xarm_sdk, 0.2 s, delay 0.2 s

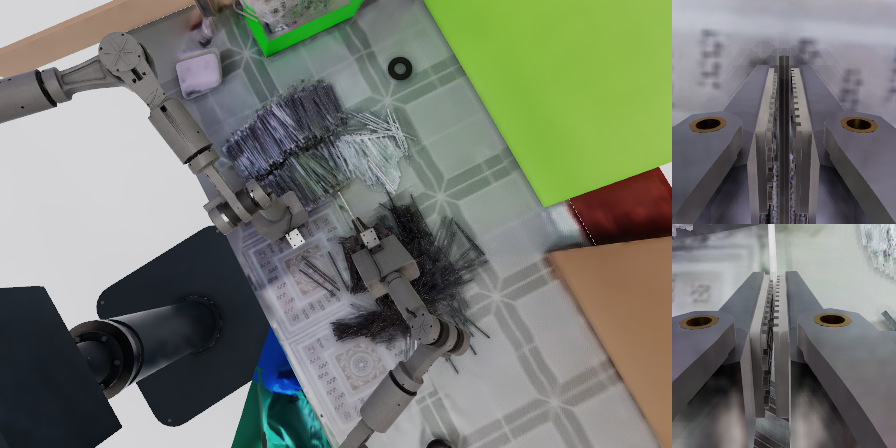R 553 -55 94, 7 63 -77, 99 -10 1, 2. L 426 14 23, 1 -15 -99, -100 0 -1, 5. Camera 466 -110 1049, 5 9 -99, 84 -54 -1
right.set_servo_cartesian([553.2, -54.9, 94.2, 179.6, -39.5, 84.4])
right.set_gripper_position(16)
left.set_servo_cartesian([426.1, 13.9, 22.8, -179.5, -8.5, -90.1])
left.set_gripper_position(57)

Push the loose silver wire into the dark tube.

right.set_servo_cartesian([530.2, -67.1, 97.3, 179.5, -38.1, 84.8])
right.set_gripper_position(0)
left.set_servo_cartesian([426.1, 13.9, 22.8, -179.5, -8.4, -90.0])
left.set_gripper_position(0)
